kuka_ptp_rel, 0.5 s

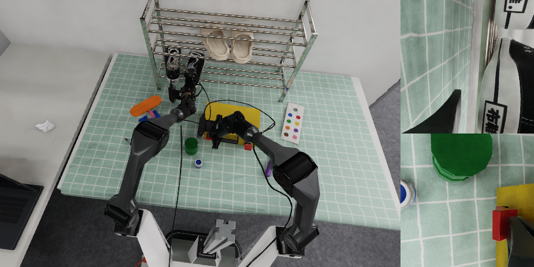R joints 40 117 -89 7 44 -55, 361 28 79, 25 31 -92, 97 -4 25, 0. L joints -21 135 -95 -49 -31 -53, 631 148 104, 96 3 -28, 28 1 96, 99. Camera -117 40 910, 50 3 -87, 11 -99 3

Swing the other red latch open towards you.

R: PTP_REL {A1 -0.28, A2 -2.35, A3 -0.71, A4 -0.05, A5 3.33, A6 0.13}
L: PTP_REL {A1 -1.28, A2 -6.64, A3 13.55, A4 5.33, A5 -5.52, A6 -7.79}
L: GRIP(99.7)
